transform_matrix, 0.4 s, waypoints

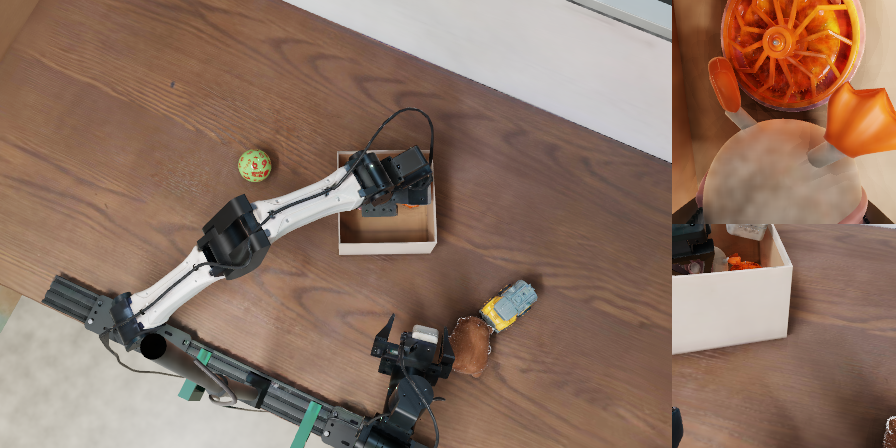R 214 -227 128, 91 15 -39, 17 -98 3, 91. L 440 -62 41, 26 -1 -97, -88 -42 -23, 49. Camera 24 -155 1428, 22 10 -97, 42 -91 0
right matrix: 0.376 0.173 0.910 0.214 0.091 -0.985 0.149 -0.227 0.922 0.027 -0.386 0.128; gripper: 0.091
left matrix: 0.403 -0.878 0.257 0.440 -0.907 -0.420 -0.014 -0.062 0.120 -0.228 -0.966 0.041; gripper: 0.049

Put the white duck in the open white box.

left matrix: 0.418 -0.865 0.277 0.450 -0.902 -0.431 0.013 -0.051 0.108 -0.255 -0.961 0.034; gripper: 0.043
